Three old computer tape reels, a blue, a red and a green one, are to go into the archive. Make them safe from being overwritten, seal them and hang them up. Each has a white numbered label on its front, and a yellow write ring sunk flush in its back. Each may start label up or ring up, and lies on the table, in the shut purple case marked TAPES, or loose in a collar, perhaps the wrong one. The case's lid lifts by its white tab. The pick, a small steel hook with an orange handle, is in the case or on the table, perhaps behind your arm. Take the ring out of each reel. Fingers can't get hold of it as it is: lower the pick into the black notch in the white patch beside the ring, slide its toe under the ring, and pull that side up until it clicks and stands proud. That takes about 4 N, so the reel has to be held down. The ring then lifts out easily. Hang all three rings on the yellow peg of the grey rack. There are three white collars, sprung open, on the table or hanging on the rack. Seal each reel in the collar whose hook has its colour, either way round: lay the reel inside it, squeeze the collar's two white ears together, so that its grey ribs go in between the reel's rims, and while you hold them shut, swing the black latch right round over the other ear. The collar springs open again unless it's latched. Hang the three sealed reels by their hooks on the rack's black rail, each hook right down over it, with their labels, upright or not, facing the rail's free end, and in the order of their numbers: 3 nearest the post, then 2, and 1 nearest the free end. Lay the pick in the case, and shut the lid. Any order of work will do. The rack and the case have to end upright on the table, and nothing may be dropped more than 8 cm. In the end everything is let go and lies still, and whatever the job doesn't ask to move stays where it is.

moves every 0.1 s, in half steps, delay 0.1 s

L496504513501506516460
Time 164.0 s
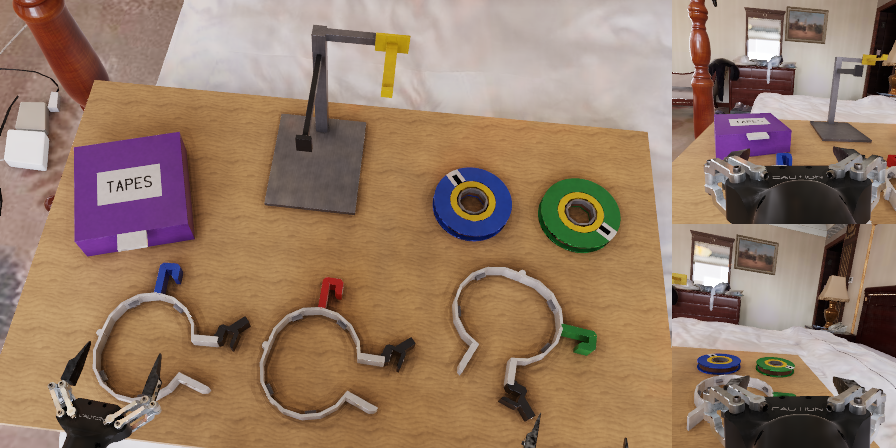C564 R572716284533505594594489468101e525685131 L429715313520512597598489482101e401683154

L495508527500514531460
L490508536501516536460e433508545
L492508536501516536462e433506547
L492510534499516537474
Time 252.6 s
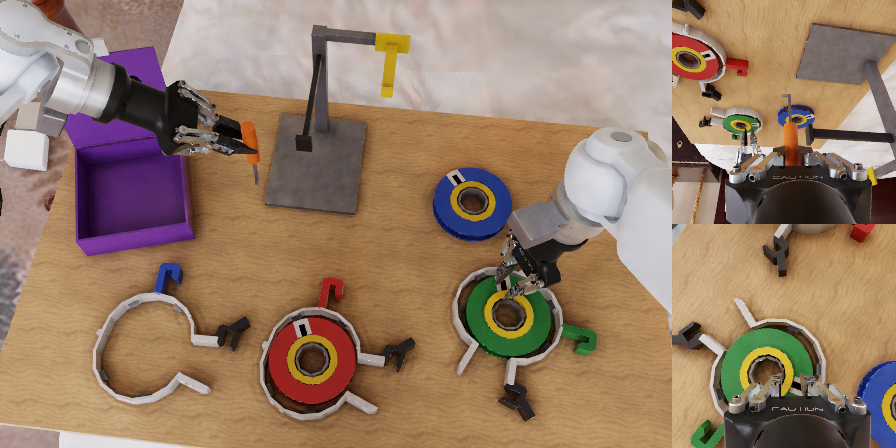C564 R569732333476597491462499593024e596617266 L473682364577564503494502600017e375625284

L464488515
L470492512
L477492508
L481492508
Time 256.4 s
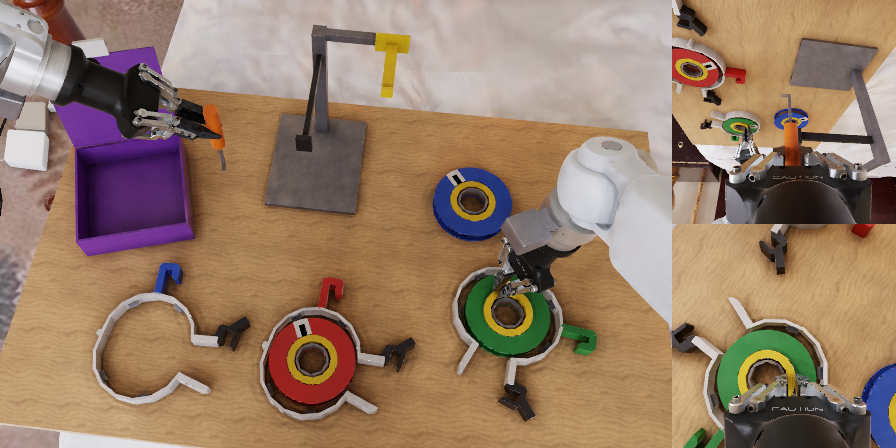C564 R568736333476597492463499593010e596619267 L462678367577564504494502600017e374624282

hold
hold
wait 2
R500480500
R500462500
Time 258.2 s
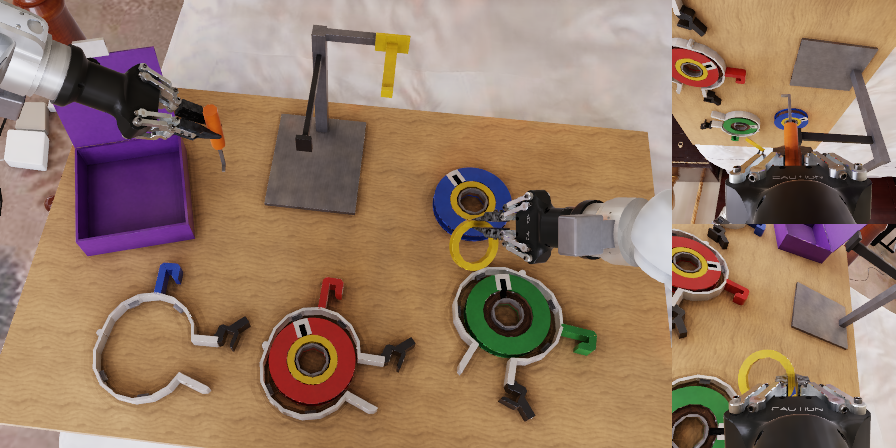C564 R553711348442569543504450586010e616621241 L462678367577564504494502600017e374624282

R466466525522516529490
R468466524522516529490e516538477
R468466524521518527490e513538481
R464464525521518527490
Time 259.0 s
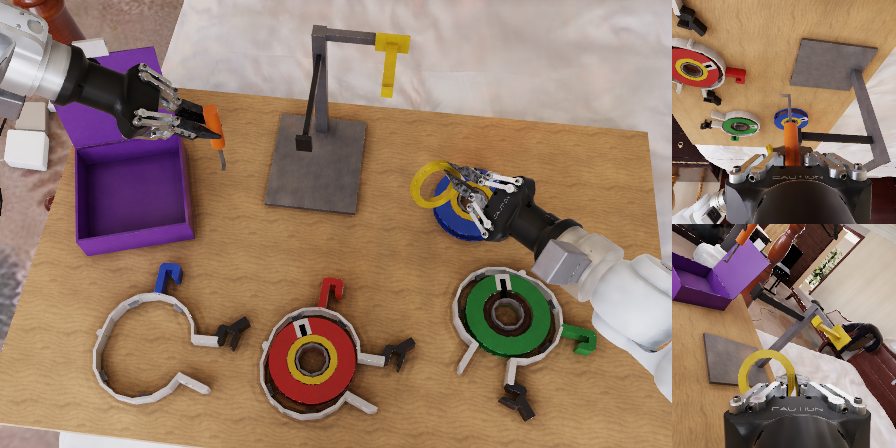C564 R540698362440523576549436559010e619634237 L462678367577564504494502600017e374624282

R460464526519516527490
R460464528520516529490
R463466529520518529490e481552538
R462466527518518529490e475556541
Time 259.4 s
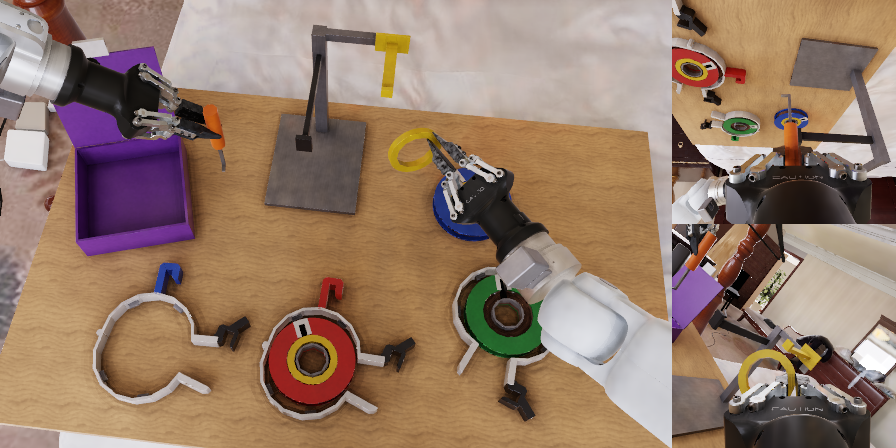C564 R531691370449499586569440540010e616641244 L462678367577564504494502600017e374624282

R465466529518518529490
R465464531519516527490
R479482518511508516490
R491498506
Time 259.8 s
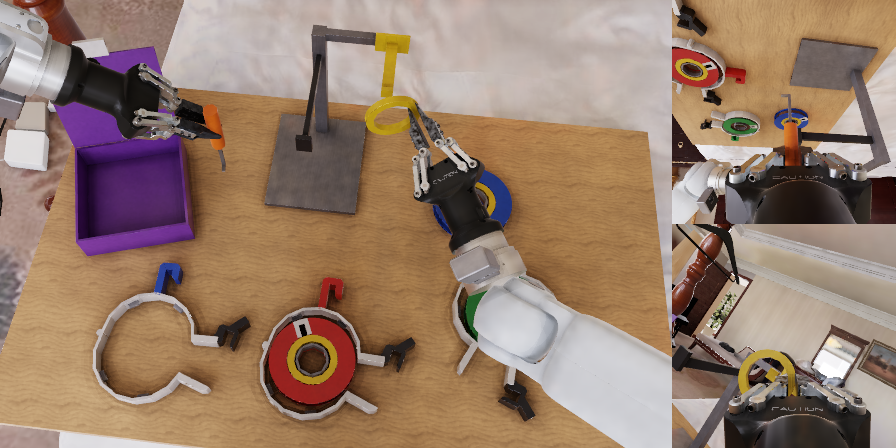C564 R523684376462479590584451524010e610650252 L462678367577564504494502600017e374624282

hold
hold
hold
R499498529
R501498559
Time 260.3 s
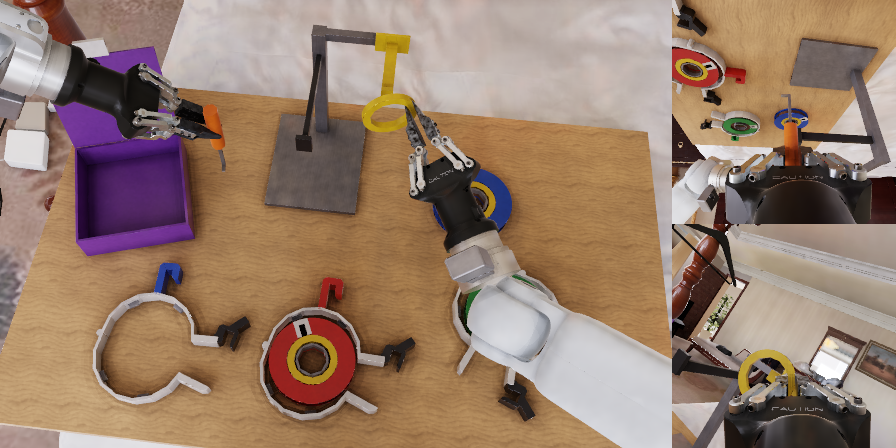C564 R523684378463478590585452523010e609651254 L462678367577564504494502600017e374624282

R504496575
R506494576504502499490
R505494570e467524530
R505500560e472524523
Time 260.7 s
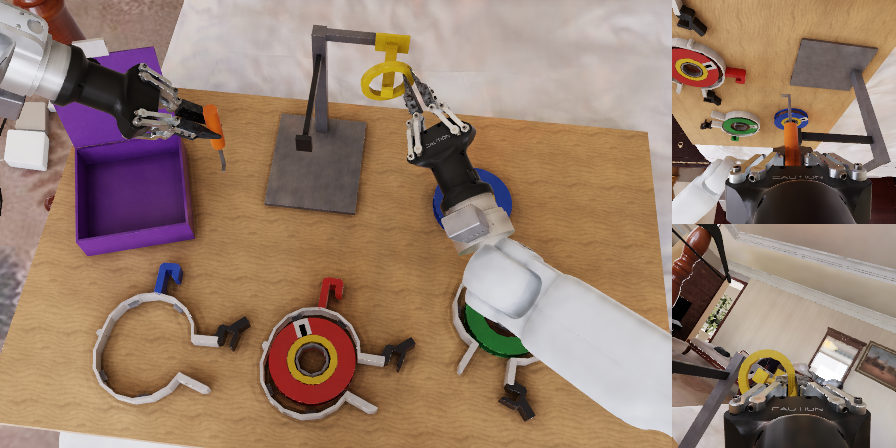C564 R523684390463477590585452523010e604652260 L462678367577564504494502600017e374624282

R507502548
R505506536
R501512528
R502514522
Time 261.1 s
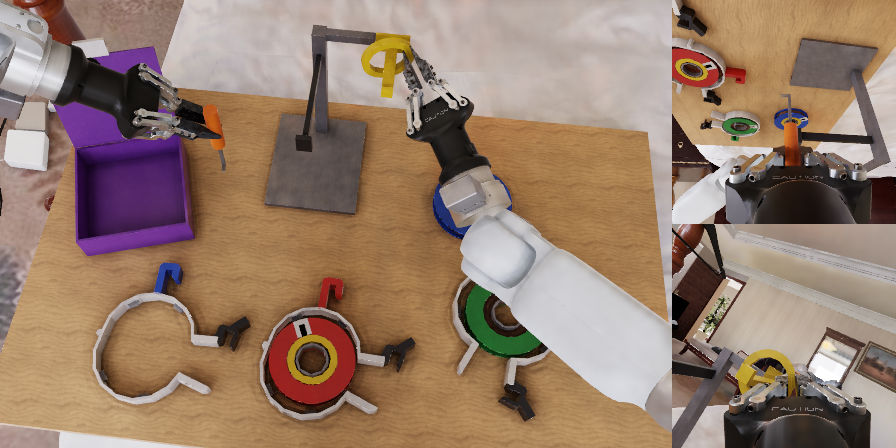C564 R523684401463477590585452522010e598656265 L462678367577564504494502600017e374624282

R501510516
R501510508
R500514502
R498518500
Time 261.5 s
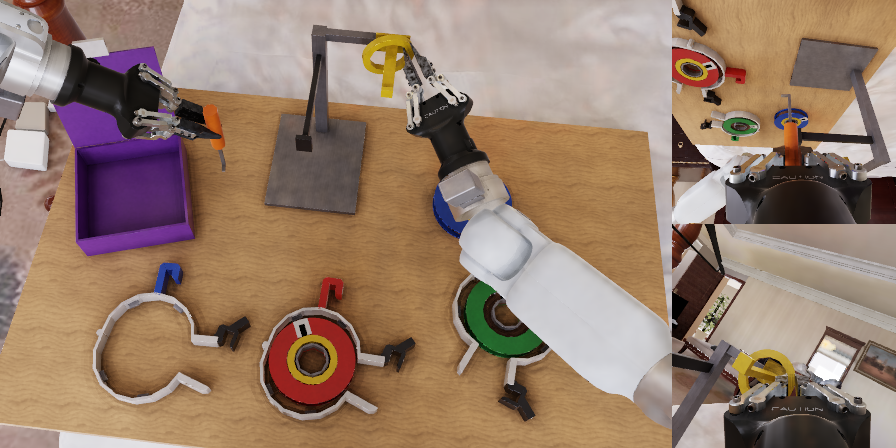C564 R524687403464477590585452522010e596658267 L462678367577564504494502600017e374624282

R498518500
R498514500
R500508500
Re499510496
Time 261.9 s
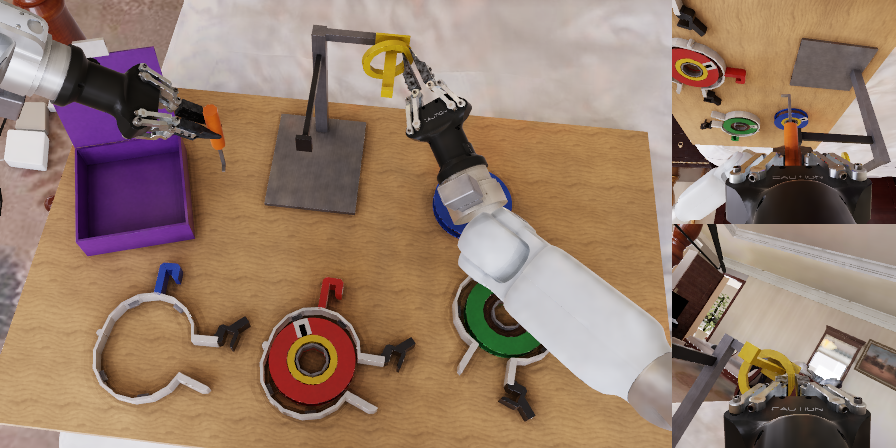C564 R524689404463477590585452522010e595659267 L462678367577564504494502600017e374624282

R498502498502498500514e499510496
R500502500502498500513
R500500500500500498511
hold
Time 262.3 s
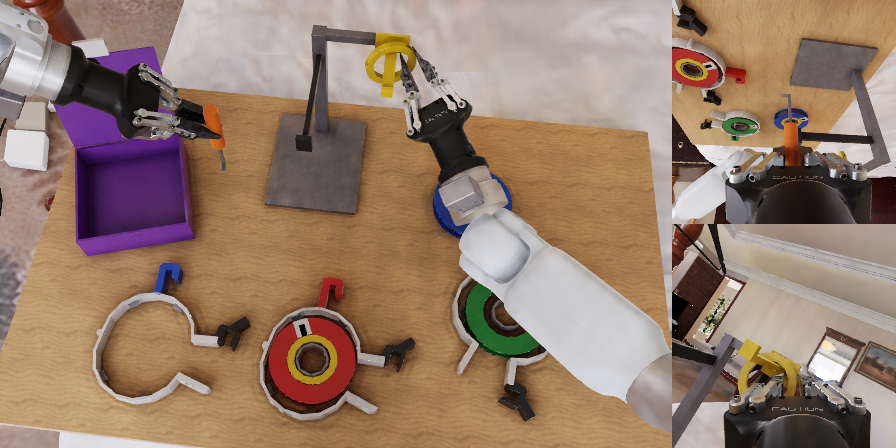C564 R524690404463477590585452522020e595660267 L462678367577564504494502600017e374624282

R498496498
hold
hold
hold
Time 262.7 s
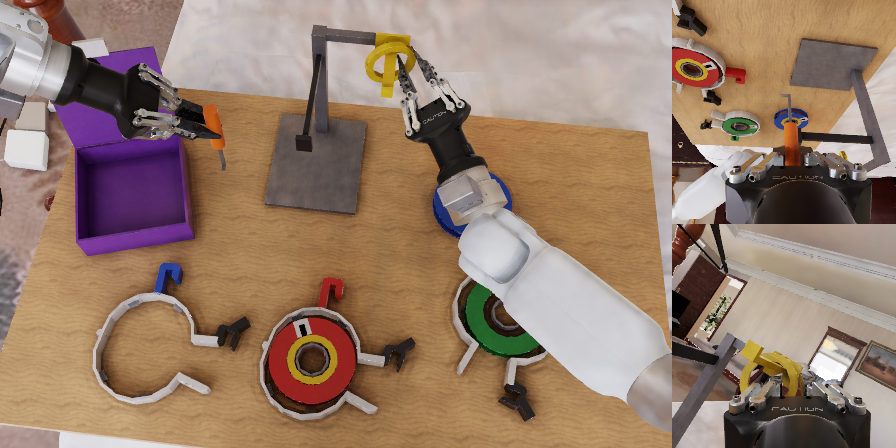C564 R523690403463477590585452523022e595660267 L462678367577564504494502600017e374624282

hold
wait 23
R495502470 L527512493500496498490
R491502441 L553524488500492498490
R486502425 L567532476500494500490
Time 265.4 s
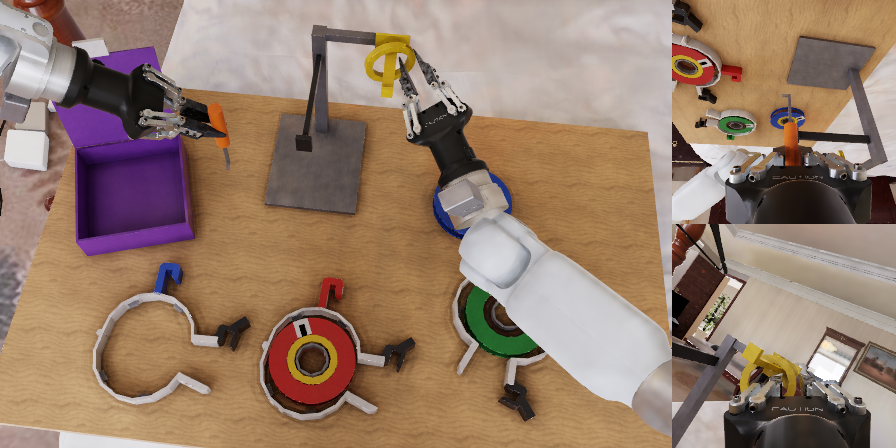C564 R524689400463477590584451522022e597660265 L465680368577563506490502600017e373625282

R487500450 L545518480
R494508454498498502500e521512472 L545518481498498500490
R502516445496500503500e526516463 L557524488498492500490
R509522437495502505500 L571530475498494500490
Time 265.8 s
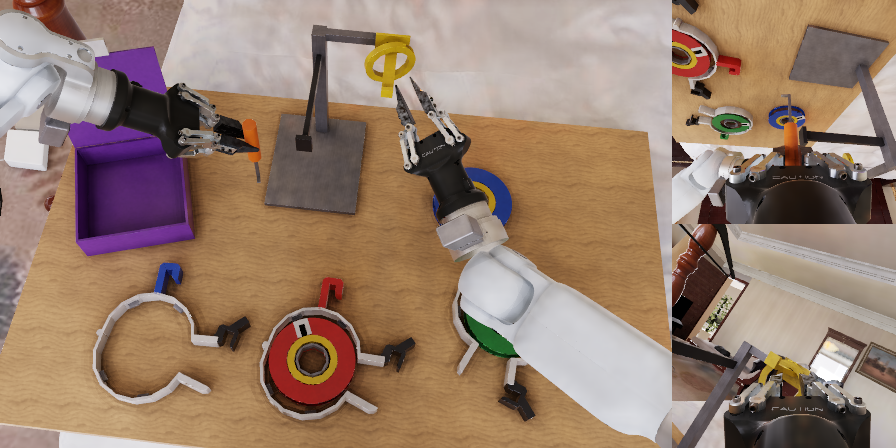C564 R523691389463477590584451523022e603660259 L475684365577563510486501599017e373626282

R499510462 L545518480
R512528488492500503500 L543518482500496498490e503518506
R533548502489504504500 L555522488500492500490e504522509
R548560505487506504500 L568530473498494500490
